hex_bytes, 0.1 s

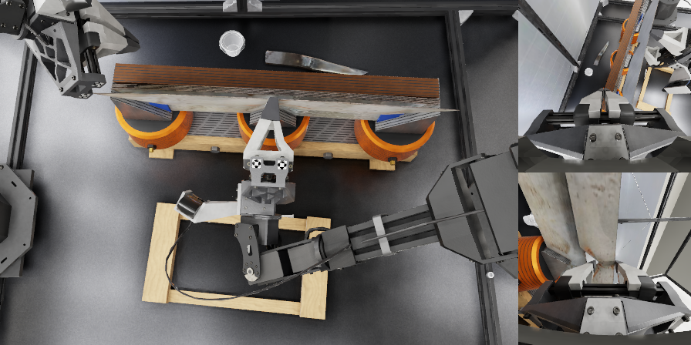R 9 573 243, 6 -26 97, -1 -97 -26, 44. L -176 541 323, 61 75 24, 28 8 -96, 0. Camera 805, -1 97 26, 100 1 0

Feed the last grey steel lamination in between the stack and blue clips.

7FF7EE829800800800887800800800800800800FFF
